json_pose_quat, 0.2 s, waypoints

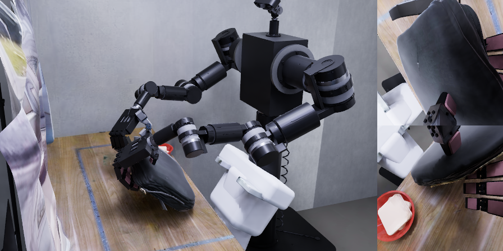R 629 -72 162, -21 89 -40, 58 -21 -79, 60, tips -26 91 163, -22 154 180, -27 174 154, -25 194 127. L 680 208 179, -19 -89 -41, -57 -24 78, 57, tips -33 -96 154, -10 -172 181, -24 -186 150, -30 -199 119. Camera 1022 1682 915, -32 -88 -34, -94 34 0
{"right": {"position": [0.629, -0.072, 0.162], "rotation": [0.543, -0.775, -0.313, -0.083], "gripper": 0.060, "thumb": [-0.026, 0.091, 0.163], "index": [-0.022, 0.154, 0.180], "middle": [-0.027, 0.174, 0.154], "ring": [-0.025, 0.194, 0.127]}, "left": {"position": [0.680, 0.208, 0.179], "rotation": [0.536, 0.782, -0.304, 0.090], "gripper": 0.057, "thumb": [-0.033, -0.096, 0.154], "index": [-0.010, -0.172, 0.181], "middle": [-0.024, -0.186, 0.150], "ring": [-0.030, -0.199, 0.119]}}

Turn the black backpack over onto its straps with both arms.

{"right": {"position": [0.651, -0.074, 0.146], "rotation": [0.537, -0.773, -0.323, -0.097], "gripper": 0.065, "index": [-0.019, 0.159, 0.185], "middle": [-0.023, 0.180, 0.159], "ring": [-0.021, 0.200, 0.132]}, "left": {"position": [0.703, 0.207, 0.159], "rotation": [0.529, 0.781, -0.315, 0.104], "gripper": 0.064, "thumb": [-0.030, -0.097, 0.155], "index": [-0.009, -0.177, 0.185], "middle": [-0.024, -0.192, 0.155], "ring": [-0.027, -0.207, 0.125]}}
